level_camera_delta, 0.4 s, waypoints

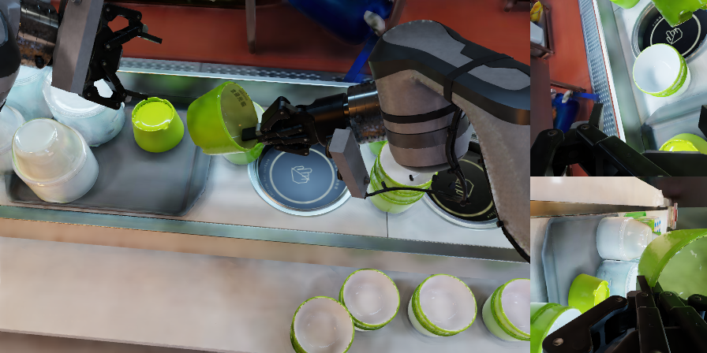R -23 610 411, -92 39 5, -39 -92 6, 5. L -183 557 506, 67 68 28, -28 59 -76, 88. Camera 961, 0 88 48, 100 0 0

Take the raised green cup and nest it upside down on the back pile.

R499438513507499554495 L557460452507507449501
